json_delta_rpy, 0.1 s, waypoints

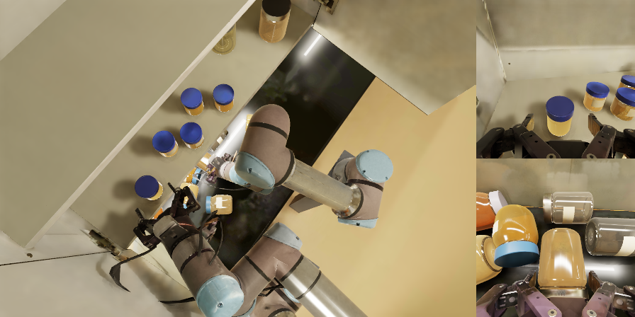R 500 41 47, 50 1 -87, 2 -100 0, 87. L 443 271 692, 84 -20 -50, -23 -97 0, 88. Camera 233 227 1420, 14 -20 -97, -81 -59 0

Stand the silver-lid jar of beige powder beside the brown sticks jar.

{"right": {"position": {"x": 11.2, "y": 0.0, "z": -18.3}, "rotation": {"roll": 0.1, "pitch": 0.0, "yaw": 0.0}, "grip": 1.00}, "left": {"position": {"x": 0.6, "y": 0.1, "z": -0.6}, "rotation": {"roll": 0.1, "pitch": 0.0, "yaw": 0.0}}}
